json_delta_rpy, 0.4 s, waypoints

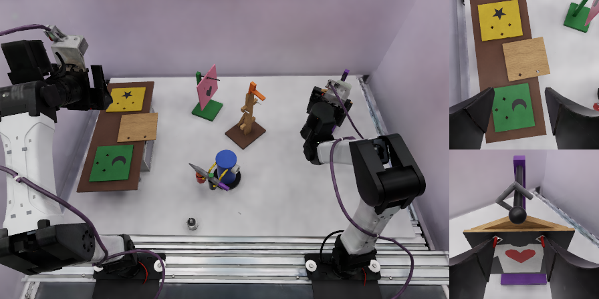R 480 -323 177, 84 -54 5, -54 -84 0, 59. L 348 352 339, 81 -7 -58, -8 -100 1, 64. Camera -133 7 827, 54 2 -84, 1 -100 -3

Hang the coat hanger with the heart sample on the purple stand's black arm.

{"right": {"position": {"x": -3.0, "y": -0.3, "z": -2.0}, "rotation": {"roll": -0.3, "pitch": -0.3, "yaw": 0.0}, "grip": 0.22}, "left": {"position": {"x": 0.1, "y": 0.2, "z": -0.2}, "grip": 0.73}}
